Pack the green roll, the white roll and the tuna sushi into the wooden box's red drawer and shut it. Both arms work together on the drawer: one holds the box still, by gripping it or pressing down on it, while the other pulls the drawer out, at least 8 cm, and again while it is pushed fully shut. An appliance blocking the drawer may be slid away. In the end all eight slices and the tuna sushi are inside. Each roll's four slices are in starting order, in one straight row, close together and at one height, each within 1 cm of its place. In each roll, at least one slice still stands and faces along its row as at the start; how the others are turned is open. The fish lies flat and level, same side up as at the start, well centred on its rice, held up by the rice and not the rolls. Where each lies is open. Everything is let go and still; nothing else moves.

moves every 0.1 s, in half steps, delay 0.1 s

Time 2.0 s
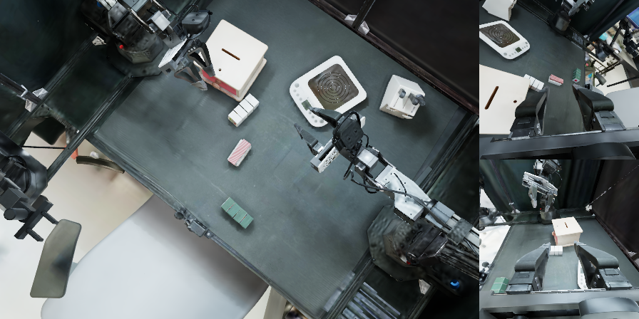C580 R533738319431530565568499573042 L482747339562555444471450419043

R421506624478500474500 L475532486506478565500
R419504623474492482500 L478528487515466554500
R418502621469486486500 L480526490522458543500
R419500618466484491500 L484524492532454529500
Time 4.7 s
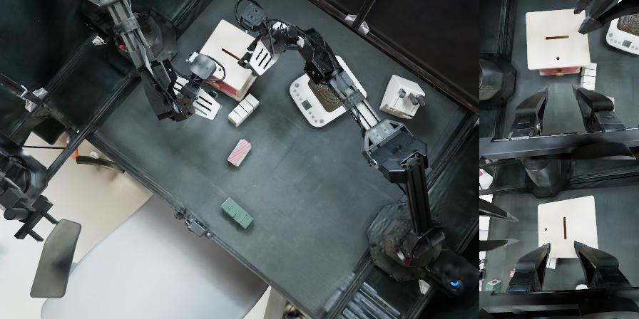C580 R502766364440578517552523582042 L478770344530581550584503446043

R500450507508502507500 L500494500
R500450507508502507500 L500494500
R500448507508500507500 L500494500
R500448507508500507500 L500494500
R500450507508500507500 L500496500
R500448507508502507500 L500496500
R500448507508502507500 L500496500
R500450507508502507500 L500496500
R500450507508502507500 L500496500
R500450507508500507500
R500450507508500507500
R500450507508502507500
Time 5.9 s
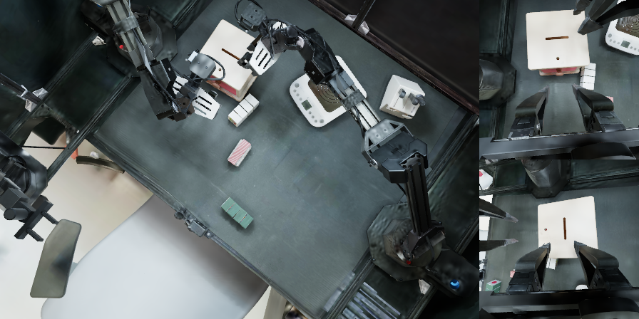C580 R502766364440578517552523582042 L478770343530582550584502446043

R499450506508502507500
R500450507508500507500
R500448507508500507500
R501450504508500507500
R500448507508500507500
R500448507508502507500
R500462507509500506500 L505524506
R503478510510500503500 L509546516
R502484506510500503500 L514578532
R504490505507500502500 L518598544504496502500
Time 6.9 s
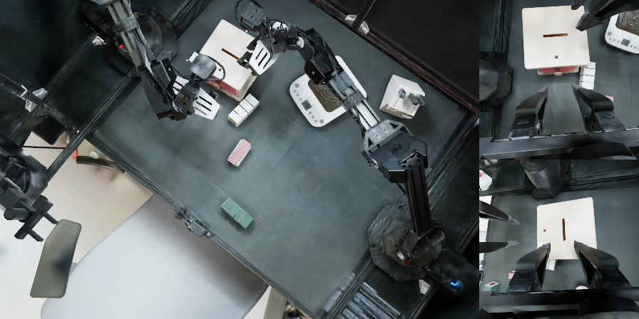C580 R502767365440578518552522582042 L479774344531582548584500445043

R502490503507500502500 L519592546504496502500
R503494500505500504500 L517576540
R503494500505498504500 L512556533
R500492500 L509544528
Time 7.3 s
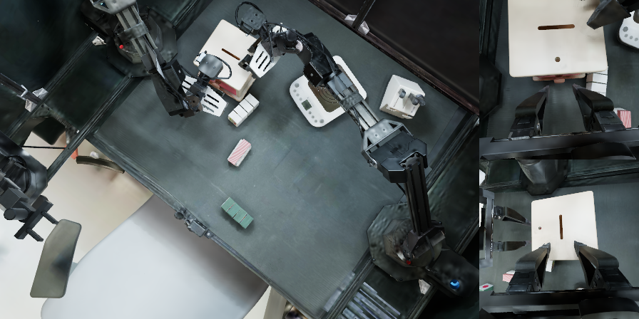C580 R502772365440578518553521582042 L482787349531582548584500446043

R501492502 L505532526
R503496500502500503500 L502526523
R503500498 L500520520
R506512495 L500520520
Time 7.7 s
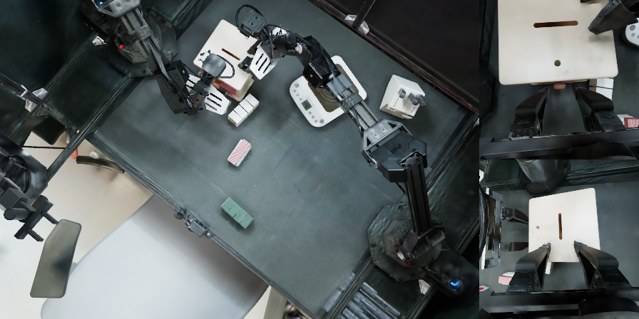C580 R502774365439577519552521583042 L483791351531582548584500446043

R505510494 L498516517
R506506495 L496514515
R507508492 L496510515
R507508492 L496510515
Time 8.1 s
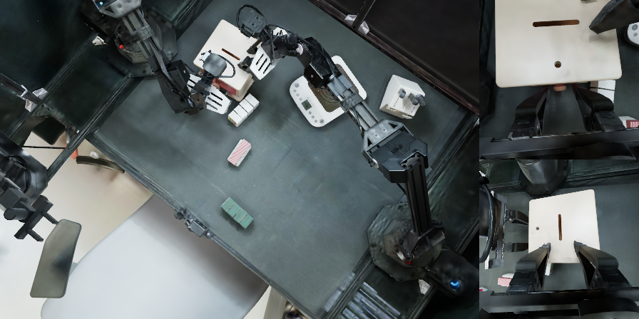C580 R502774365438576520552521583041 L484792352531582548584500446043

R507508492 L497510512
R507508492 L497510512
R507508492 L495510514
R507506492 L495508514
R507506492 L495508514
R507506492 L495508514
R508506494 L495508514
R508506494 L496508515
R506506495 L498506511
R506506495 L498506507
R506508495 L498506504
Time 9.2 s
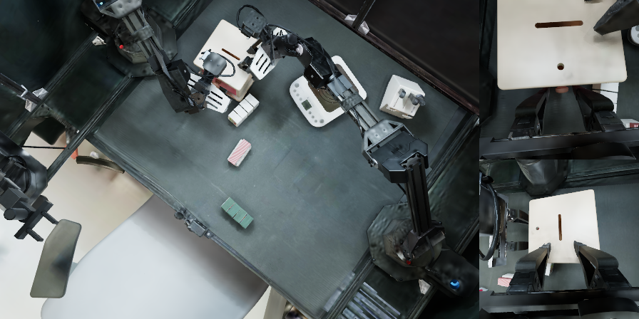C580 R502774365438576520552521583041 L483793353530582549584501446043

R507508492 L498504504
R507508492 L498504504
R506506495 L498504504
R507506492 L498504504
R508508494 L498504504
R506506495 L498504504
R506506495
R508508494
R508508494
R508508494
R506506495
R506506495 L503498498500500500469
R508508494 L506498495500502500469
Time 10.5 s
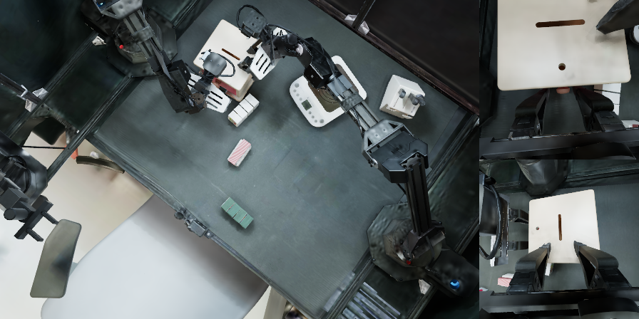C580 R502774365438576520552521583041 L483793354530582549584502446043

R508508494 L506498495500500500482
R507508492 L504498495500500500491
R507506492 L504498495500500500491
R507506492 L504498495500500500491
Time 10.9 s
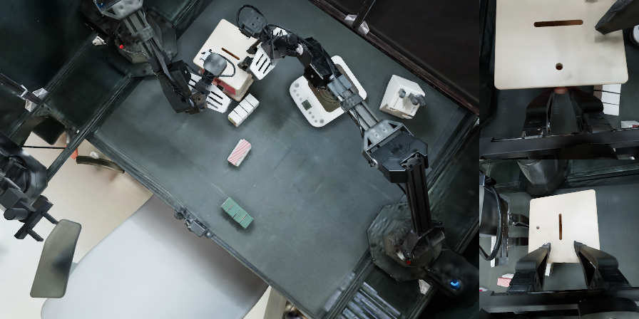C580 R502774365438576520552520583041 L483793354530581550584502447022

R507506492 L490498473
R507506492 L476498451497502500490
R507506492 L461498427
R507506492 L454498415496504501490
R507506492 L453498413
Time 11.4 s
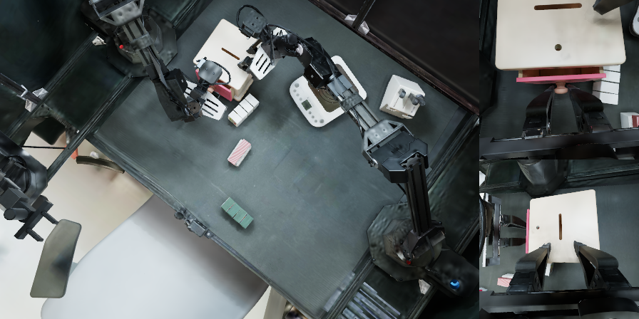C580 R502774365438576520552520583041 L479793347529581551585502447022

R507506492 L455496416
R507506492 L466496431
R507506492 L474496442
R507506492 L483496458499502498490
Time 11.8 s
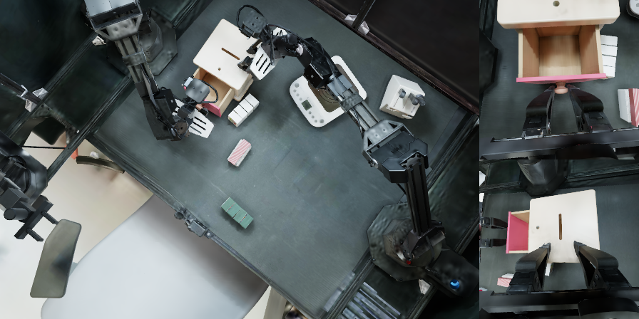C580 R502774365438576520552520583041 L472793336529581551585503447022

R507506492 L488496464
R507506492 L493498470
R507506492 L495498474
R507506492 L497496480
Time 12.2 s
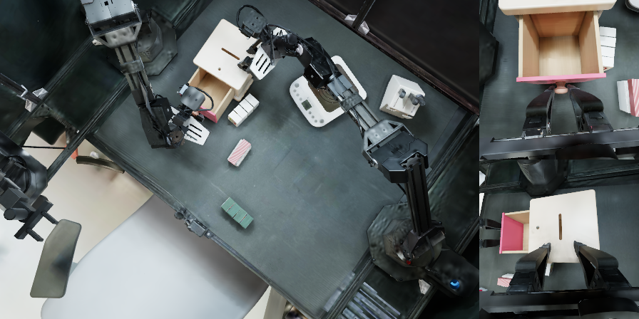C580 R502774365438576520552520583041 L470793333529580552585503447022

R507506492 L500496483
R507506492 L501498484
R507506492 L501498484
R508506494 L501498484
R507506492 L501498484
R508506494 L501498484
R507506492 L501498484
R507506492 L501498484496502498535
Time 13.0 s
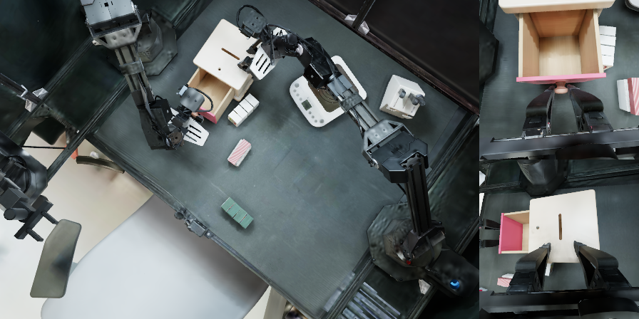C580 R502774365438576520552520583041 L470793332529580552585503447022

R508506494 L501498484496502498535
R508506494 L500494487496502498524
R508506494 L500494487496502498506
R508506494 L500494487
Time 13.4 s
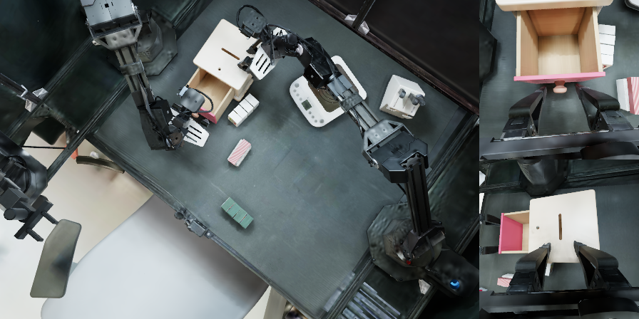C580 R502774365438576520552520583041 L470794332529581551585503447055

R508506494 L499494488
R507506492 L499494488
R507480492 L487486470497504500500
R508452494 L476480451496506501500
R507424482496504495500 L461476434496506501500
R503396478499508498500 L454474425496506501500
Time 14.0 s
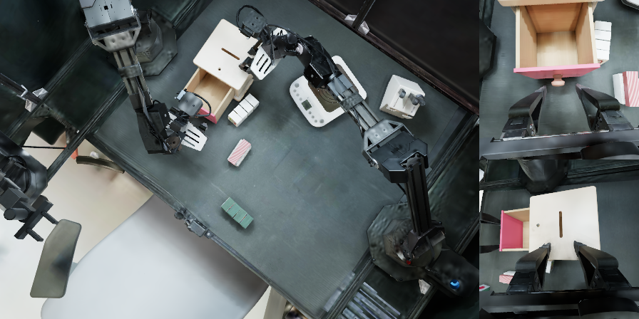C580 R503774364441578518553522582041 L468792327530581550584502446056

R498402454494528499500 L445472416
R491408432492546499500 L439472411498502501500
R487430405490556497500 L440472413500500500500
R489454391490558497500 L443474420500498500500
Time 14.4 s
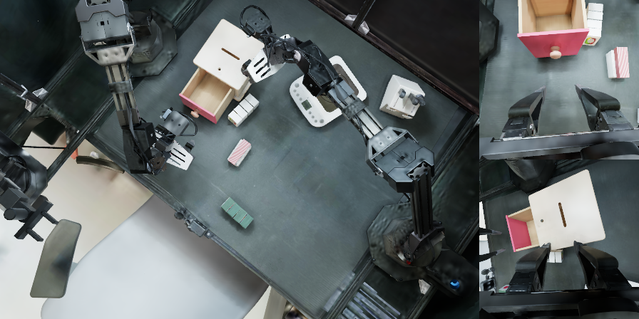C580 R505770356450584521572527564041 L460789314531581550584502445056

R494464392494562499500 L455478439500496500500
R498466394497562500500 L465480454
R500468400502562503500 L475482466
R500474403505562504500 L480486473
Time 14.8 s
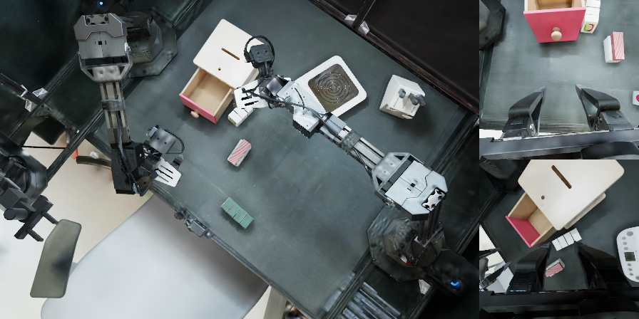C580 R504772337464589530592529525041 L453787305530580552585503447056

R498482424509562506500 L483486478497500500500
R497490442510562507500 L484488479
R500500473514562509500 L488488484
R502510493514562509500 L490488487
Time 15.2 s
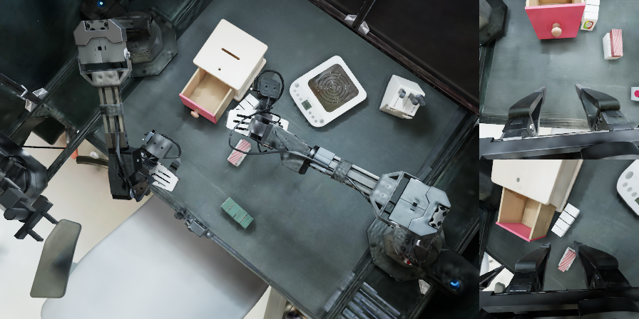C580 R503777324478588542594531483041 L452786303530579553585503448056

R502518509513550508500 L493488490
R501514514512538506500 L491490492
R498500517511524504500 L491490492
R492486516511516504500 L491490492
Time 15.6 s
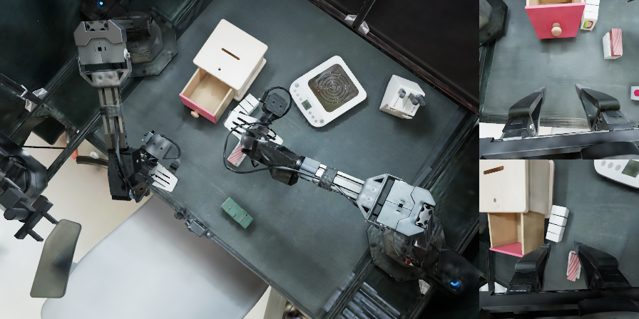C580 R505784325491586550583535456041 L452786302530579553585503448056

R488476514509510506500 L491490492
R487474510509508506500 L491490492
R485468506508504507500 L491490492
R486466505506500505500 L494490492
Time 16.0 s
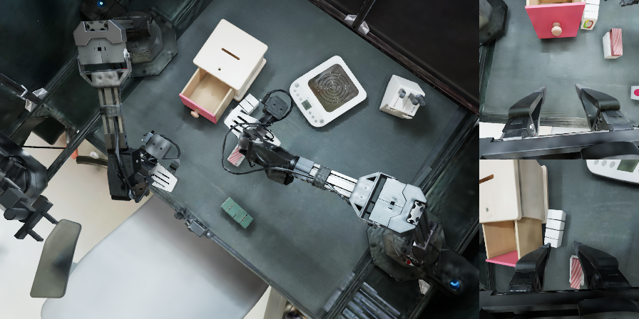C580 R505787326496585553579535450041 L451786302530580553585503447056

R485464504506498505500 L496492495
R487464502506498505500 L500494497
R488462504506498505500 L500494497
R488462504506498505500 L500494497
R488462504506498505500 L500494497
R488462504506498505500 L500494497
R488462504506498505500 L499494498
R488462504506498505500 L499494498
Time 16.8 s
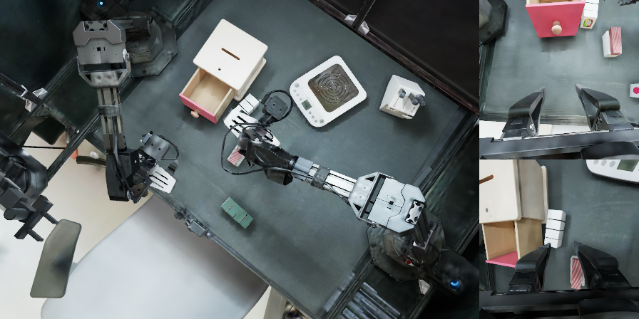C580 R505787326496585553579535449041 L451786302530580552585503447056

R490468503505498506500 L499496498
R490468503505498506500 L499496498
R490468503504498505500 L499496498
R491468502504498505500
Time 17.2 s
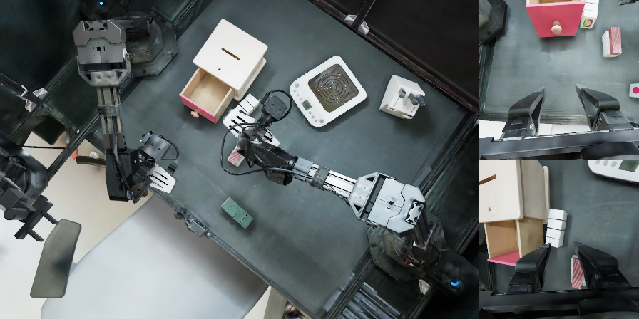C580 R505787326495584553579536450041 L451785301530580552585503447056

R491470502504498505500
R491470502504498505500
R491470502504498505500
R491470502504498505500
R491470502504498505500
R491470502504498505500
R493472500504498505500
R493472500504500505500
R493472500504498505500
R493472500504498505500
R494472502504500505500
R489482518502502503514
R486494538502504499514
R489514548499506496508
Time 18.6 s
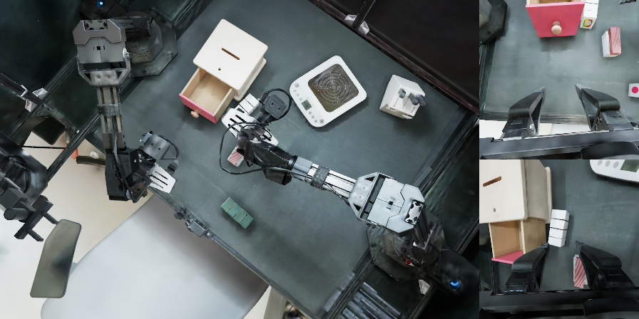C580 R503786327495584554578537450051 L451785301530580552585502447056

R497526552498508494500
R502524546498506497500
R505520536
R504512525
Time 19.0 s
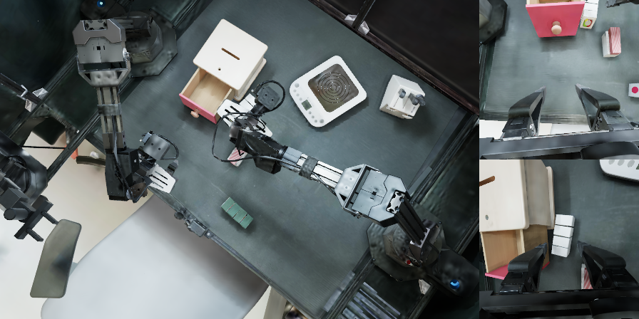C580 R502791334499585552578533447055 L451785301530580551585502447056

R502506519
R500502517
R500498517
R502494516
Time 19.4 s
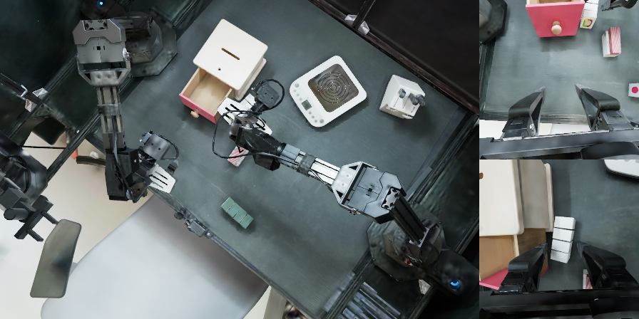C580 R502795335500586552578532447055 L451785301530580551585502447056

R502490513
R502488513
R502488513
R504488512
R502486513
R502486513
R504486512
R504486512
R504486512
R504486512
R504486512
R503488510
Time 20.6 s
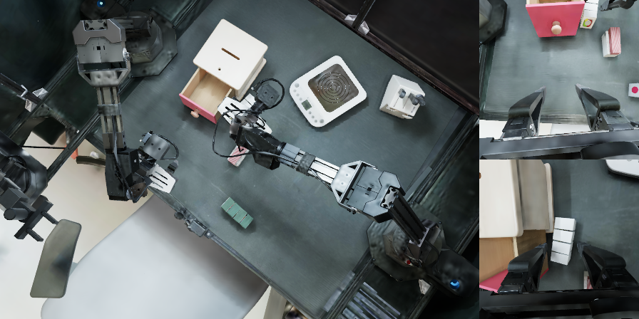C580 R502795336500586552578533447055 L451785301530580551585502447056

R500490507
R498490504
R497490502
R497490502
R498492501
R498492501
R498492501
R498492501
R498492501
R498492501
R498492501
R498492501
R498498501499502498491
R500504503495502494491
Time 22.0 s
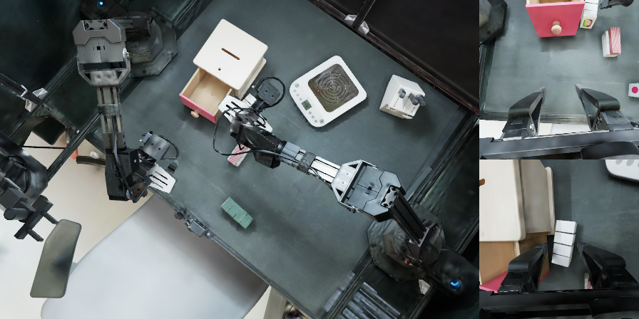C580 R502794337500585552578533447054 L451785301530580551585502447056

R501510502492502489495
R504522499489502486500
R506520498486502481500
R505518496482502476500
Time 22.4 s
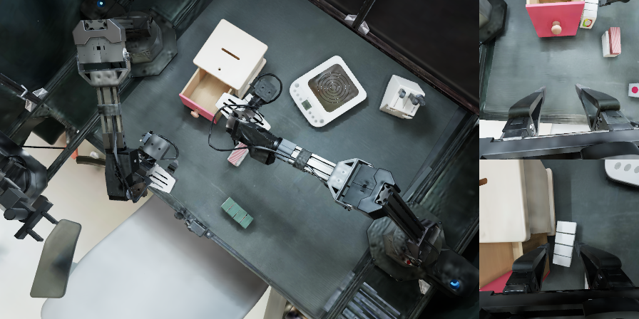C580 R502794338505587549580526445047 L451785301530580551585502447056

R504514495487502482500
R502512496494502492500
R500510497
R500510497
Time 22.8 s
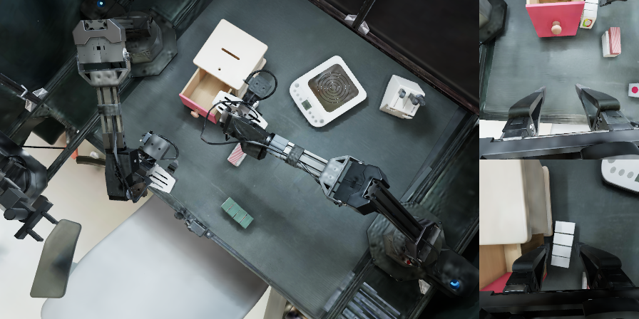C580 R503795338513589544581516444047 L451785301530580551585502447056

R500510497
R500510497
R500510497
R500510497
R500510497
R500508497
R500506497
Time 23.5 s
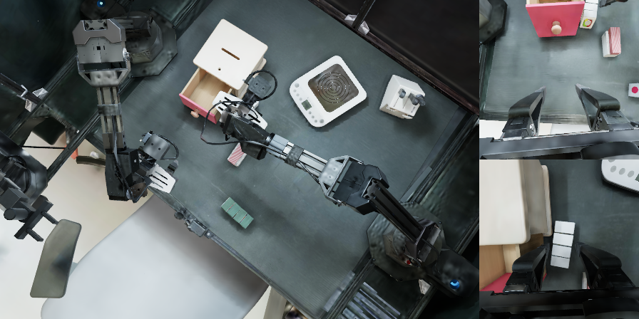C580 R503796337513589543581515444047 L451785301530580551585502447056

hold
hold
hold
R503504498494504492477
R505508496489508486477
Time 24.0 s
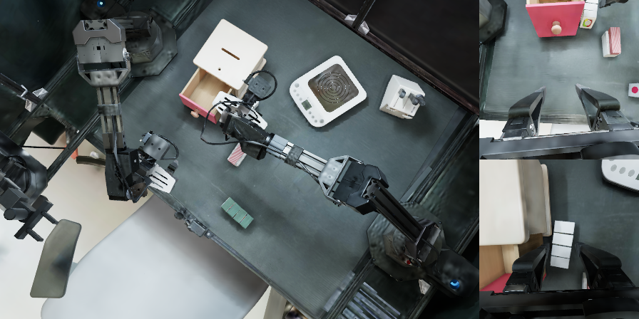C580 R503796337514589543581514443043 L451785301530580551585502447056

R505504496490506487485
R505506496494504492485
R503506498496502498486
R503506498
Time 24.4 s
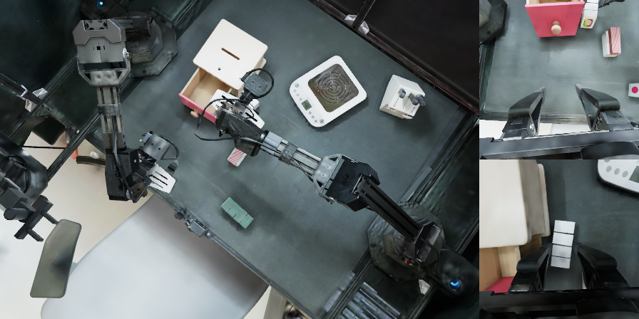C580 R503796337520590539580508441039 L451785301530580551585502447056

R509484496500500500490
R516460491502500503490
R519440486505498506490
R517416490507496510490
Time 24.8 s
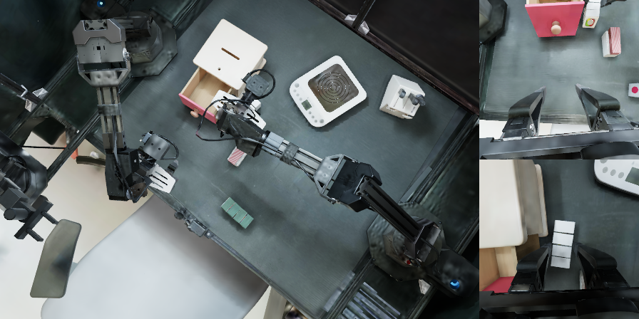C580 R504796336520590538580507441039 L451785301530580551585502447056

R512392493513486520490
R511378494518476527490
R499374498519466528490
R490382503516460525490
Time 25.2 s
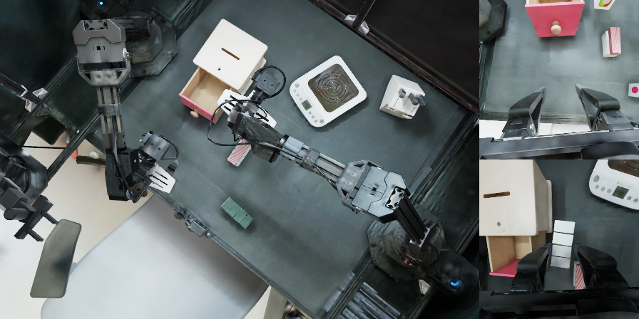C580 R505779335505589546584521450039 L451785301530580551585502447056

R482416506506452505490
R478444504499444486490
R468460507498442474490
R459472508500442470490
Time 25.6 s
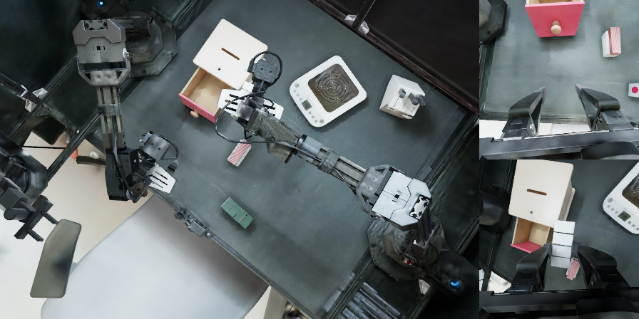C580 R502765335490587548596522481039 L451785301530580551585502447056

R453482510504442469490
R447484509507440470490
R442486506511440472490
R436488498514440475490
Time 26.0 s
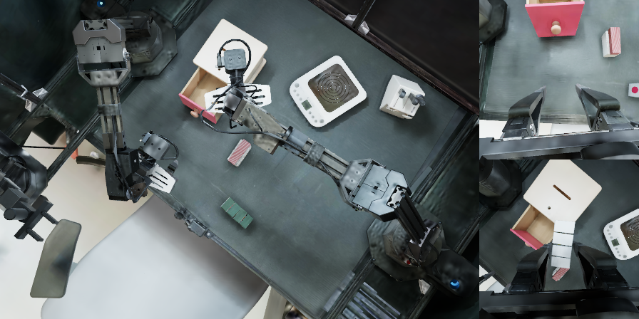C580 R496762339491588546598501518039 L451785301530580551585502447056

R440488497519440476490
R443488497522440479490
R444490499526440481490
R441488501528438484490
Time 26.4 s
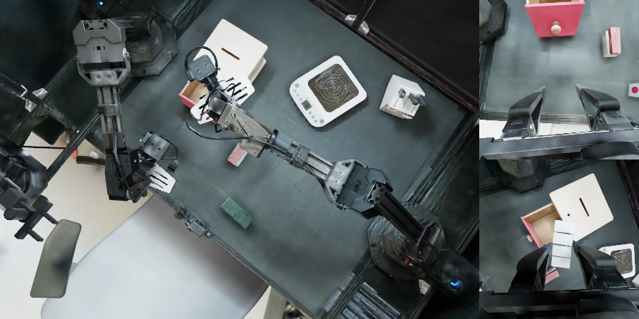C580 R487762339487585551583481552039 L451785301530580551585502447056

R444490499526444488490
R452498496524450489490
R464504495520462493490
R471496492515472496490
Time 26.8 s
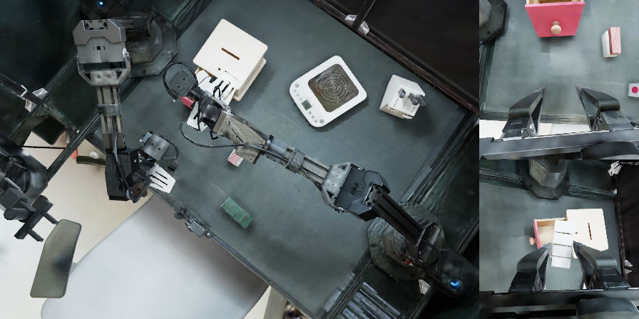C580 R479762341476578558560465572039 L451785301530580551585502447056

R477488490511480502490
R480480490510482503490
R487474490507488502490
R492468489504494505490
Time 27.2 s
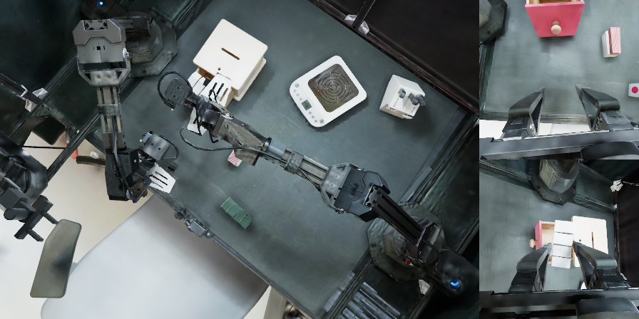C580 R476765341472575559550459576039 L451785301530580551585502447056

R493470488504496505490
R494470489502498506490
R493470488502498506490
R493470488502498506490
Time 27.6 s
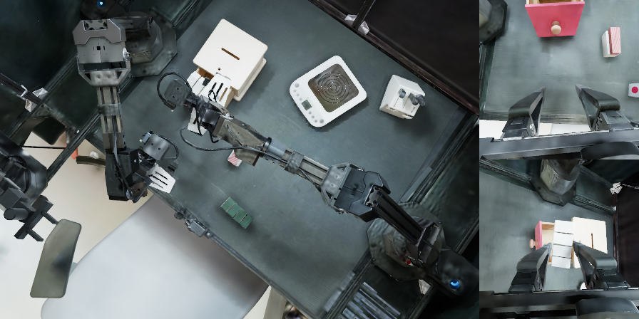C580 R476765341471575560549458576038 L451785301530580551585502447056

R493470488504496505490
R493470488504496505490
R493470488
R493468488
R493472488
R493470488
R493468488
R493468488
R493470488
R495472486
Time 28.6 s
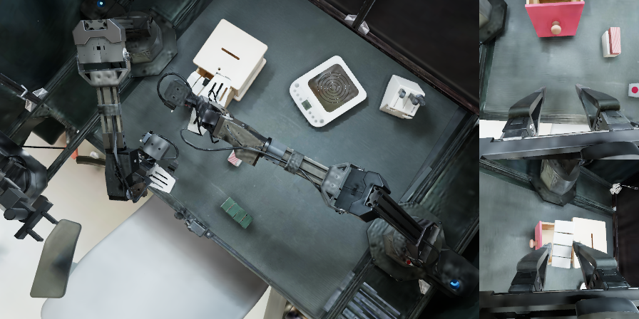C580 R475764341471575560549458576038 L451785301530580551585502447056

R494478489
R497488492
R499492498
R500490500
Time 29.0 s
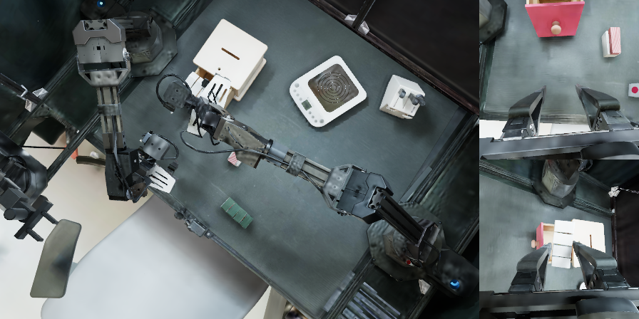C580 R475762340469574560549458577038 L451785301530580551585502447056

R500490500
R500490500
R500490500
R500490500
R500492500
R500494500
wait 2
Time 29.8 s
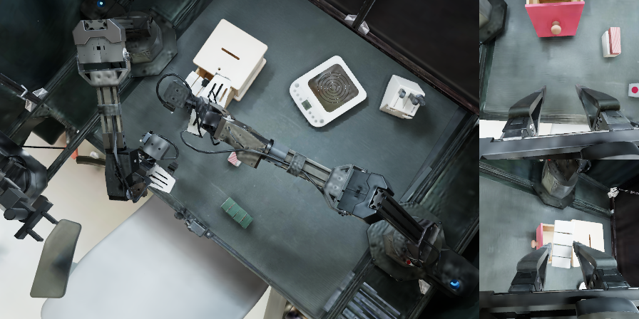C580 R475761340469573560549458576038 L451785301530580551585502447056

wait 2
R504522509496492495490
R506544518496482491490
R510552520496484491490
R515552524498492494490
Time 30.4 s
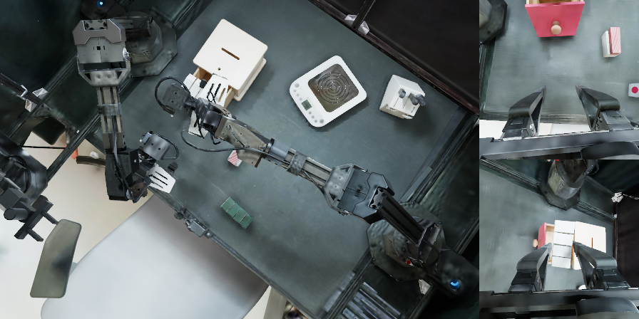C580 R474763340466575557542458580038 L451785301530580551585502447056

R513544518
R507536510
R505524506
R505520506
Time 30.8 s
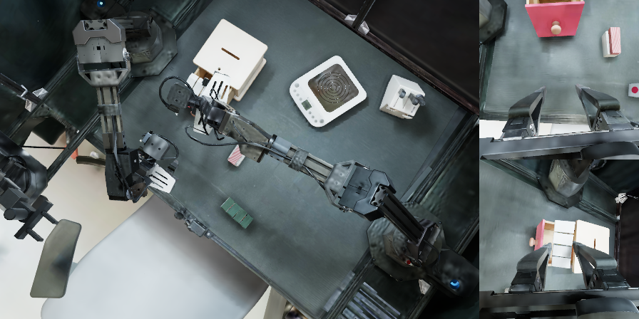C580 R475768342465575556539457582038 L451785301530580551585502447056

R505520506
R508520507
R508520507
R505518506
R505516504
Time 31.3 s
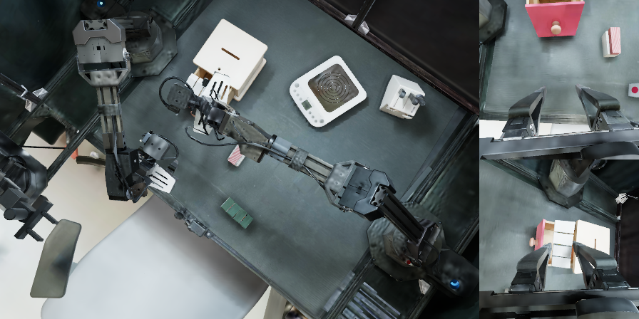C580 R475768342465575556539457582038 L451785301530580551585502447056

R505516506
R505518506
R505516506
R505516506
R505516506
R505516506
R505516504
R505516506
R504516505
R504516505
R504516505
R504516505
R504514505
R504508505
